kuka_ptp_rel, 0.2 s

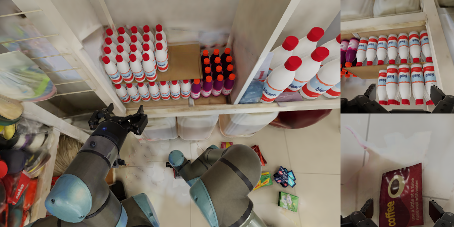R joints 139 -12 88 -166 -91 37, 300 161 27, 0 0 -100, -22 97 0, 87. L joints -61 -34 -152 -31 66 17, 375 307 731, 84 0 -54, -1 100 -1, 88. Camera 166 111 1253, 36 11 -93, 13 -99 -7

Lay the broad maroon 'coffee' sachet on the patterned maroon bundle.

R: PTP_REL {A1 0.05, A2 0.98, A3 -0.72, A4 -0.26, A5 0.00, A6 0.04}
R: GRIP(87.6)
L: GRIP(87.6)
